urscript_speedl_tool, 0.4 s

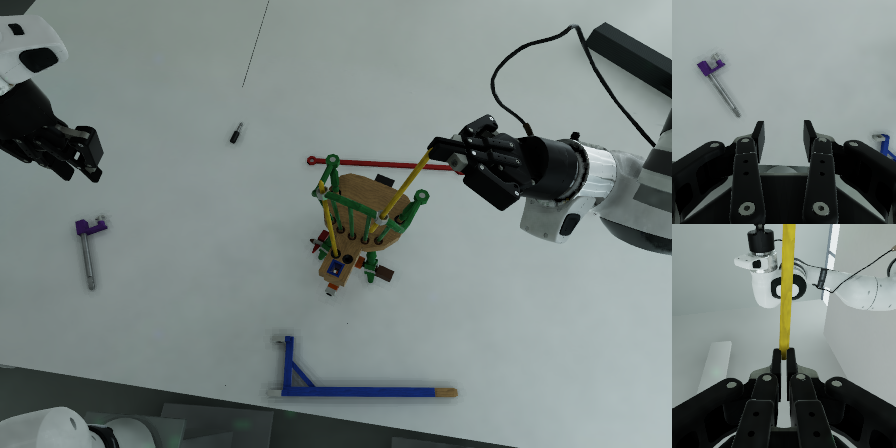R 124 332 264, -95 -31 -3, 5 -4 -100, 7. L -370 444 306, 0 100 0, 100 0 -9, 40. Camera 756, 1 89 45, 100 -1 0

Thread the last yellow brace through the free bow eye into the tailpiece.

speedl(in_tool([0.025, -0.001, -0.001, 0.00, 0.00, 0.00]), a=5) # right
rq_move(255) # right
speedl(in_tool([0.000, 0.000, 0.000, 0.00, 0.00, 0.00]), a=5) # left
rq_move(139) # left
